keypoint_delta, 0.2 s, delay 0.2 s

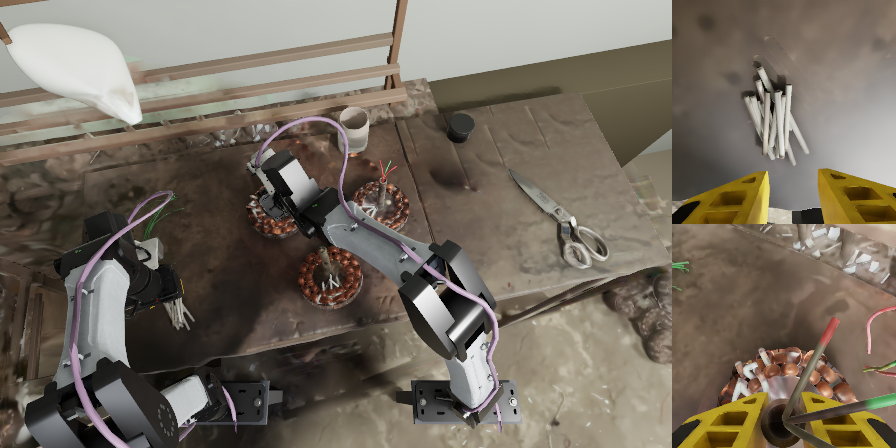R -144 736 395, -52 66 54, 73 0 69, 16. L -344 772 176, -1 100 2, 94 0 34, 25. Camera 867, -1 92 39, 100 1 0

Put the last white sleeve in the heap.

R495499506503484521480484499 L519450508508500498500501493
